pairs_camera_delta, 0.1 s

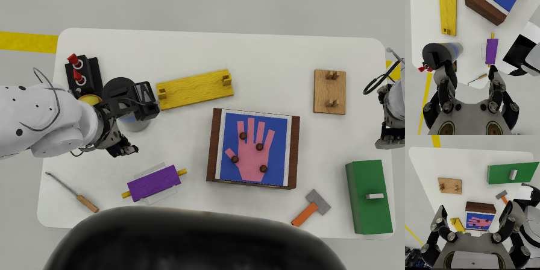R 409 -34 875, 15 20 97, 2 98 -20, 123. L -162 -6 830, 31 6 95, 37 91 -18, 75. Camera 1092, 0 -20 -98

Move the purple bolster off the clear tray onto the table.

R: position x=+0 y=+0 z=+0 rotation rx=+0.1 ry=-0.1 rz=+0.0 | L: position x=+11 y=+29 z=+8 rotation rx=-1.6 ry=-3.0 rz=+1.0 grip=+5
